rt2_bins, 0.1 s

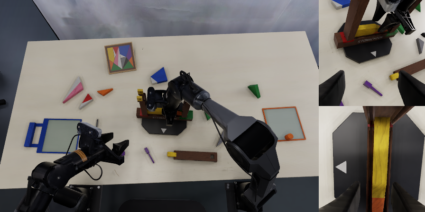R 312 -22 103, 2 17 -99, 100 -9 1, 33. L 171 140 221, 53 -56 -64, -47 -82 33, 58. Camera 7 6 907, 37 0 -93, -3 -100 -1

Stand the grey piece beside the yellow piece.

0 115 129 131 128 129 126 167 128 128 128 128 128 128 105
